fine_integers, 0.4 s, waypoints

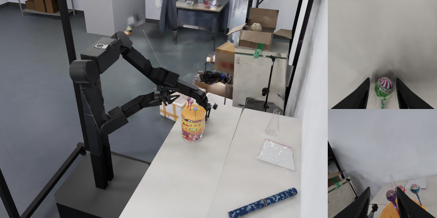R 441 79 333, 90 30 31, 40 -84 -37, 42. L 581 326 16, 32 -6 -94, -16 -99 0, 41. Camera 922 -1459 1318, -29 77 -56, 94 35 0
44083,7876,33266,-15676,631,-20274,4153,58081,32588,1628,30562,-2508,5154,4077

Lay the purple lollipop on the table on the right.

45382,9570,33021,-15505,3330,-19458,4200,58081,32586,1628,30561,-2508,5154,4174
